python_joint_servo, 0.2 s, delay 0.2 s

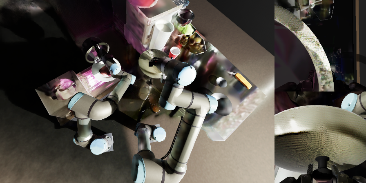R joints 67 -116 84 -101 -75 -16, 440 -212 643, 71 0 -70, 0 100 0, 35. L joints 57 -58 85 -211 -27 95, 783 188 458, 86 50 4, -3 -3 100, 28. Camera 75 16 1185, 32 -14 -94, -17 -98 9
right.servo_j([1.177, -2.029, 1.461, -1.762, -1.305, -0.271])
right.gripper.move(0.035)
left.servo_j([0.995, -1.006, 1.476, -3.679, -0.477, 1.651])
left.gripper.move(0.028)

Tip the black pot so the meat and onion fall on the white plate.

right.gripper.move(0.000)
left.servo_j([1.004, -1.274, 1.514, -2.748, -0.510, 1.002])
left.gripper.move(0.000)
